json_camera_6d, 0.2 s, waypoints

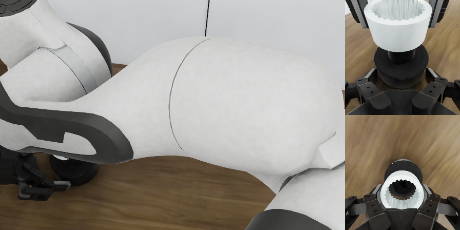R -202 44 807, 0 58 82, 39 75 -53, 65. L -230 105 868, 72 11 68, 39 75 -53, 82. Camera 793, 0 -58 -82
{"right": {"position": [-0.202, 0.044, 0.807], "rotation": [0.920, -0.322, 0.223, 0.392, 0.749, -0.534], "gripper": 0.065}, "left": {"position": [-0.230, 0.105, 0.868], "rotation": [0.571, -0.650, -0.502, 0.388, 0.753, -0.532], "gripper": 0.082}}

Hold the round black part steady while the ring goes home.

{"right": {"position": [-0.202, 0.046, 0.808], "rotation": [0.923, -0.315, 0.220, 0.385, 0.754, -0.532], "gripper": 0.040}, "left": {"position": [-0.231, 0.104, 0.868], "rotation": [0.568, -0.651, -0.504, 0.391, 0.752, -0.530], "gripper": 0.079}}
